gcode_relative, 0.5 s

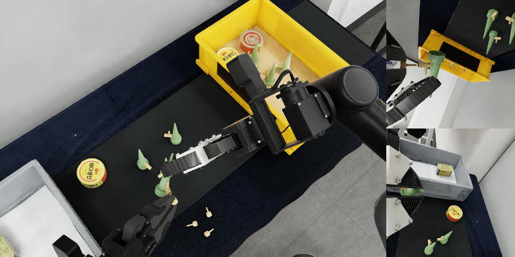R 460 59 282, 43 60 -68, 13 -78 -61, 13. L 398 105 280, 24 -92 -30, 43 -18 89, 11. Camera 172 233 1117, 35 -29 -89, -64 -77 0

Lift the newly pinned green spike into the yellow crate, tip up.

T1 G91 G1 X0.0 Y0.0 Z0.0 A0.0 B0.0 C0.0 S0.0
T2 G91 G1 X6.7 Y-1.6 Z-3.6 A0.0 B0.0 C0.0 S0.0
